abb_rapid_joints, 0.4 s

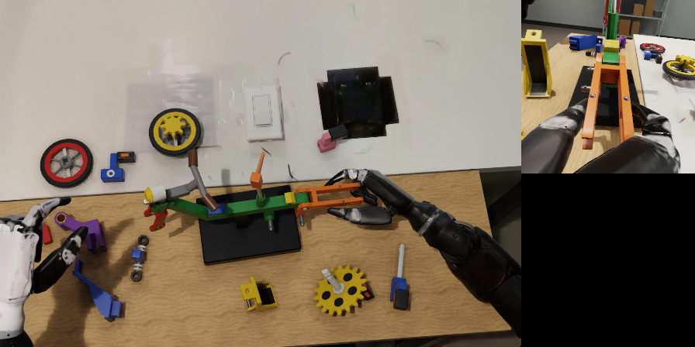R joints -37 -42 52 23 29 -25 5, 466 -138 92, -4 99 -16, 100 5 8, 32, tips 16 86 170, 14 134 189, 6 91 124, -8 97 116, -31 110 118. L joints -13 36 8 -33 21 9 -8, 414 230 302, 61 -76 -25, 58 22 78, 40, tips -12 92 164, -12 152 170, -3 110 116, 11 112 111, 35 114 109. Camera 139 15 1118, 35 -4 -94, -12 -99 0
T_ROB_R: MoveAbsJ [-36.9,-41.6,52.5,23.4,29.3,-25.2,4.5], vmax, fine, tool0;
T_ROB_R: g_MoveTo 32.4;
T_ROB_R: Set_thumb [16.3,85.7,169.9];
T_ROB_R: Set_index [13.8,133.9,189.3];
T_ROB_R: Set_middle [6.2,91.4,123.9];
T_ROB_R: Set_ring [-8.5,96.9,116.3];
T_ROB_R: Set_little [-30.5,110.3,118.3];
T_ROB_L: MoveAbsJ [-13.0,36.1,7.5,-32.6,20.6,8.7,-7.8], vmax, fine, tool0;
T_ROB_L: g_MoveTo 39.9;
T_ROB_L: Set_thumb [-12.4,91.5,163.9];
T_ROB_L: Set_index [-12.4,152.5,170.4];
T_ROB_L: Set_middle [-3.3,110.4,115.7];
T_ROB_L: Set_ring [10.9,112.1,111.1];
T_ROB_L: Set_little [34.5,113.6,109.3];

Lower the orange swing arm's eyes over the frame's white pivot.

T_ROB_R: MoveAbsJ [-36.8,-41.5,52.6,23.8,29.2,-25.0,4.8], vmax, fine, tool0;
T_ROB_R: g_MoveTo 61.9;
T_ROB_R: Set_thumb [17.1,79.2,171.8];
T_ROB_R: Set_index [14.7,145.0,189.9];
T_ROB_L: g_MoveTo 44.4;
T_ROB_L: Set_thumb [-12.4,91.6,163.9];
T_ROB_L: Set_index [-12.4,152.2,170.4];
